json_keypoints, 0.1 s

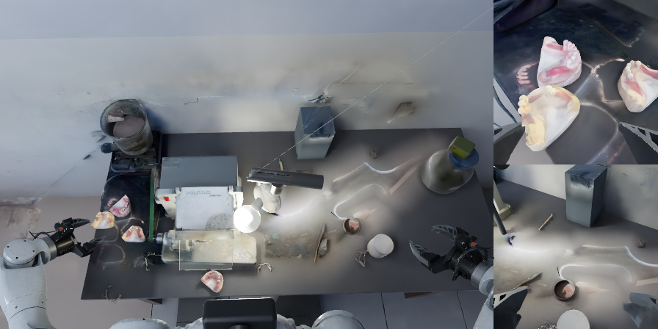R 260 -504 298, 69 41 -59, 50 -87 -1, 79. L 367 510 62, 52 -49 -69, -69 -73 0, 78. Camera 32 -14 1251, 44 -1 -90, -2 -100 0
{"right": {"points": [176.8, -552.8, 369.3, 235.6, -461.0, 298.8, 284.7, -546.7, 297.5]}, "left": {"points": [303.6, 569.1, 145.4, 333.1, 474.6, 61.8, 400.1, 545.5, 62.3]}}

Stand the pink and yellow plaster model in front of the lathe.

{"left": {"points": [321.5, 585.8, 146.9, 350.1, 491.4, 62.9, 417.7, 562.1, 63.2]}}
